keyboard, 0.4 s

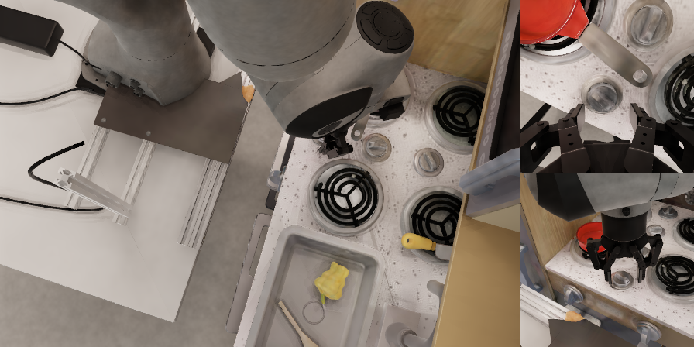R 105 809 253, -9 99 -5, 26 -3 -97, 52. Camera 909, 0 98 22, 100 0 0

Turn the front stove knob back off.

> r1
